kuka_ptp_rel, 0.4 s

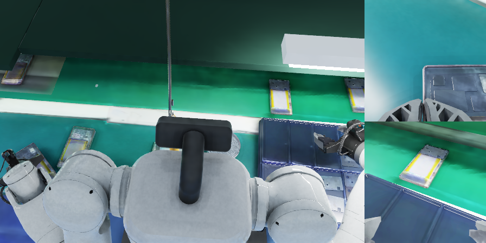R joints -110 -67 138 -114 -2 37 70, 364 -407 145, 76 31 -57, 39 -92 2, 79. L joints 119 -90 -139 -119 -26 48 7, 218 569 38, 51 56 -65, 73 -69 -1, 1. Camera -246 -12 1044, 56 5 -83, 10 -100 0

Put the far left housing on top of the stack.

L: PTP_REL {A1 0.52, A2 0.50, A3 0.30, A4 -0.07, A5 -1.22, A6 -0.29, A7 0.94}
L: GRIP(0.0)
